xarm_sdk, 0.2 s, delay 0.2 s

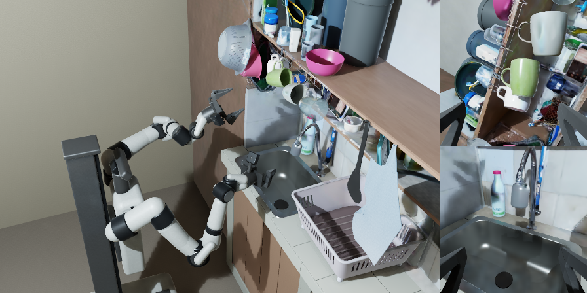R 589 -119 -168, 86 50 -7, 50 -87 0, 89. L 487 -49 123, 88 -14 46, 41 -29 -86, 89. Base. Camera -112 -1525 1000, 28 78 -56, 94 -34 0
right.set_servo_cartesian([589.4, -119.3, -168.3, 178.7, -86.1, 31.4])
right.set_gripper_position(842)
left.set_servo_cartesian([487.0, -49.1, 123.4, -61.9, -11.4, -104.8])
left.set_gripper_position(839)
base.move(0.0, 0.0, 0.0)

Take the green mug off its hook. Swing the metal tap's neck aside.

right.set_servo_cartesian([589.4, -119.2, -168.3, 177.3, -86.1, 32.8])
left.set_servo_cartesian([487.1, -49.0, 123.3, -61.9, -11.4, -104.8])
base.move(18.3, 7.5, 0.0)
